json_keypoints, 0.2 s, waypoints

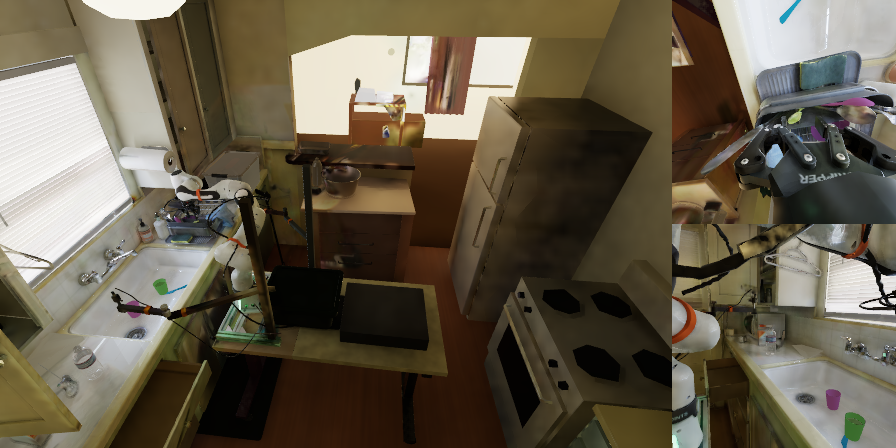R 482 -432 200, 1 -10 -99, 100 -9 2, 52. Camera -690 1269 1427, 10 -81 -57, -99 -13 0
{"arm": {"points": [481.2, -419.8, 319.5, 446.5, -428.9, 199.5, 517.8, -435.0, 200.7]}}

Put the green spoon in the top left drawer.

{"arm": {"points": [479.1, -429.3, 315.9, 441.7, -442.0, 197.1, 512.6, -449.4, 196.9]}}
